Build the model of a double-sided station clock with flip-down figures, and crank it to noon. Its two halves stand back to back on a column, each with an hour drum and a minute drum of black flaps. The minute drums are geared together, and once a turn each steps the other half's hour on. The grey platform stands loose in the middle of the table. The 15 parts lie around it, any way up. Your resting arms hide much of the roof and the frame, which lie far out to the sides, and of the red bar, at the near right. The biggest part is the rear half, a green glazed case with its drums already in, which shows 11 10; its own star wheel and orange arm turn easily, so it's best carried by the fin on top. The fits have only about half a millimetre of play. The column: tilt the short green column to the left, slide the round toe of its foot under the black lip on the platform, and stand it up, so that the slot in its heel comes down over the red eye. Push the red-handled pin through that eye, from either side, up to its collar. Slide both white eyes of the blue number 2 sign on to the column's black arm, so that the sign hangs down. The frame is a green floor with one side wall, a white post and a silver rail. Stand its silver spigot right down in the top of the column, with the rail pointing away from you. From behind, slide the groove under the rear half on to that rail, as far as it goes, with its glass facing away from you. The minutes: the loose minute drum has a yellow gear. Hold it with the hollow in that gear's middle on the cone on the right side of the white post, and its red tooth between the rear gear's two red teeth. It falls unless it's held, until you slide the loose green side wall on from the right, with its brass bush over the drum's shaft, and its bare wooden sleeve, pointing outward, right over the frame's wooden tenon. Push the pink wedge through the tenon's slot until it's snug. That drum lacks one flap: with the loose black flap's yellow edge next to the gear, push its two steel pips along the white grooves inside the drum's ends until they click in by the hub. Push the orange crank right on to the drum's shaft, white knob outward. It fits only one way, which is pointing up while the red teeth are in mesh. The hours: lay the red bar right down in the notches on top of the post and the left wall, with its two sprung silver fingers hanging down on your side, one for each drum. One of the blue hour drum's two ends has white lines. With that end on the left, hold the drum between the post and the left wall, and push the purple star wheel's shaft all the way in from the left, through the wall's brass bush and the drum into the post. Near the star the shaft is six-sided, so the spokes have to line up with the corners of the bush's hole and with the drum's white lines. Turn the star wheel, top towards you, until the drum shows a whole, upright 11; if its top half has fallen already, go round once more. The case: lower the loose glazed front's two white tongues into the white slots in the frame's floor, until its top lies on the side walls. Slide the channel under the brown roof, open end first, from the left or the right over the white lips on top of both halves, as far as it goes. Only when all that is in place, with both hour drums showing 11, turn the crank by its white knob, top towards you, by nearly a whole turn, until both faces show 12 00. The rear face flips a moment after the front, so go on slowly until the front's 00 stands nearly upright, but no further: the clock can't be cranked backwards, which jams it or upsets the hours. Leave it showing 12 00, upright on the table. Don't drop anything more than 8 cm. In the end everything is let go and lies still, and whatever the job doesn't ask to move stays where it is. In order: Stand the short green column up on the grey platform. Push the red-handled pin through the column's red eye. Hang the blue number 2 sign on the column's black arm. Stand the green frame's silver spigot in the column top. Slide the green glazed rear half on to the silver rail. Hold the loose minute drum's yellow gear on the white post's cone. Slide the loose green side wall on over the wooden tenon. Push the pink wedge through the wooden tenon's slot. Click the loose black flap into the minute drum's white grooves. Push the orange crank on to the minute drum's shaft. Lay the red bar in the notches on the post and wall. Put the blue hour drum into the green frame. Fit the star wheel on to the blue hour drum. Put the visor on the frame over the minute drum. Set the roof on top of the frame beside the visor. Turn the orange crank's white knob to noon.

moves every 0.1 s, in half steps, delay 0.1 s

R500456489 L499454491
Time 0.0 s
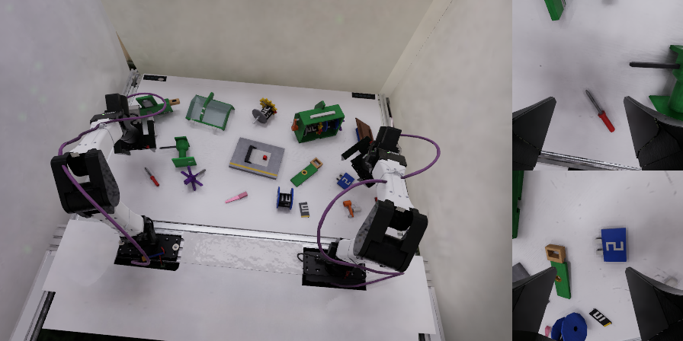C562 R591708365514585550561533428088 L401714385490591539598503517087

R497412478 L499410480
R496370471503496497500 L499364474
R496334471512494491500 L497334473510502502500
R486344463516484485500 L507332458516508502500
